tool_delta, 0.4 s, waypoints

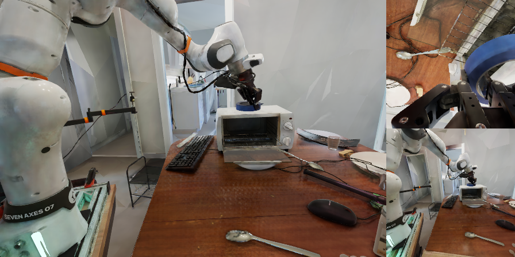R 254 149 803, 38 91 18, -35 -4 94, 21. Camera 407, -2 28 96, 100 7 0

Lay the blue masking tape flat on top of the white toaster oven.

R445591544506501501479
